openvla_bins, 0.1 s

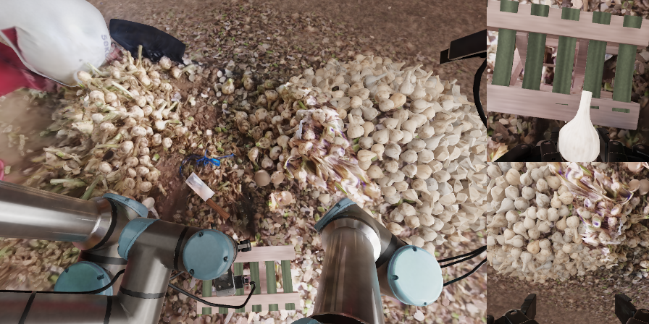R 400 -188 405, 0 -17 99, -100 5 1, 88. L -47 249 649, 2 33 94, -98 17 -3, 45. Camera 893, -2 -33 -94

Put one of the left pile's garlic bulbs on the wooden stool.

128 128 128 128 128 128 255 123 139 123 128 129 132 13
